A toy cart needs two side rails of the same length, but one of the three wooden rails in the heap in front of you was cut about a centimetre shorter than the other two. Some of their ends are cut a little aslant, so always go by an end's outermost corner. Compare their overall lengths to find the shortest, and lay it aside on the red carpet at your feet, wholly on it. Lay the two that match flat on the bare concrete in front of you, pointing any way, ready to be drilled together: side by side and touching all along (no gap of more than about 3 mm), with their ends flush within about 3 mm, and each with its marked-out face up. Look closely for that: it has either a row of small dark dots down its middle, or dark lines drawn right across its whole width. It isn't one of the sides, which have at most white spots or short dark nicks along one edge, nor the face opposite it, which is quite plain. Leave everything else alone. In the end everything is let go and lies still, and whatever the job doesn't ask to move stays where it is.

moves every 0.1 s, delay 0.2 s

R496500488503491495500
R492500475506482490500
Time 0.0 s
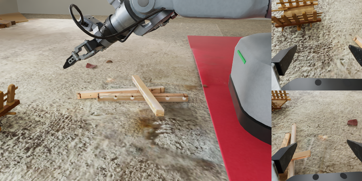C522 R509544550418557496494499600102e657480536 L451551427427561530537499593101e591503371

R486495467508476488500
R485495463509474487500
R484495462509473487500
R484496461509473486500e435480550
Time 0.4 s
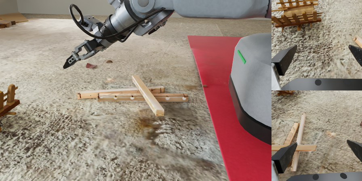C522 R507545540431570482469494595102e647476549 L451551427427561530537499593101e591503371

R485497463510473486500e427481542
R486498465510472486500
R486498466509474487500
R488500474511475486500e399432532
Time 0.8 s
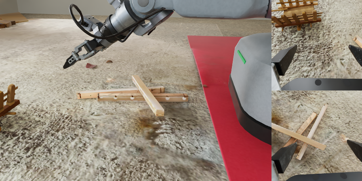C522 R500543520459586468430494571102e618466569 L451551427427561530537499593101e591503371

R491501480510479488500e412442517
R492500488510482489500e425453506
R493499499507490494500e456472501
R496500504503497499500
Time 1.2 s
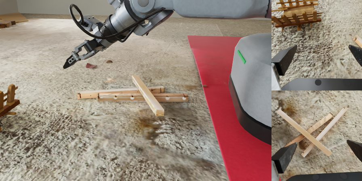C522 R498544510479592467415499552102e593452577 L451551427427561530537499593101e591503371

R502503504
R501502501
hold
hold
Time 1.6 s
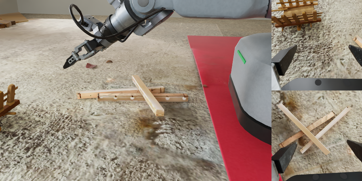C522 R496543510483594470412499547102e583446577 L451551427427561530537499593101e591503371

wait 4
R504512493502492500460
R509524486504484500460
R512532480505479499463
R512534480506477499481
R512536480506476498492
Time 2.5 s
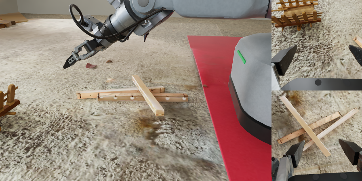C522 R499550507488595471406498533068e579447575 L451551427427561530537499593101e591503371

R513537479506475498500
R511535482506477499500
R511533483506479499500
R508525488505484499500
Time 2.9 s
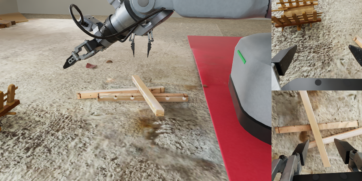C522 R504565498498597477400498498055e567451568 L451551427427561530537499593101e591503371

R505518491503488500500
R500508498502495500500
R499502500
R498499501
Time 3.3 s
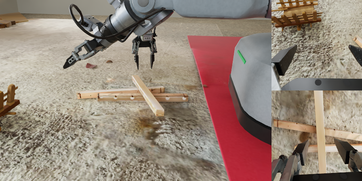C522 R508575492504598483403500476055e559454562 L451551427427561530537499593101e591503371

R498499500
R498499500
R498499500
hold
hold
